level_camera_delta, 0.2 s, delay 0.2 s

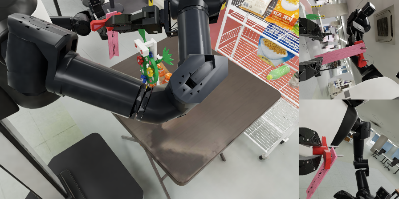R -127 425 640, -96 23 15, 27 79 54, 21. L -141 549 765, 38 -24 -89, -88 21 -43, 45. Camera 820, 0 78 63, 100 0 0

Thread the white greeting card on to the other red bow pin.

R498497499487499493479 L480523571513500499511
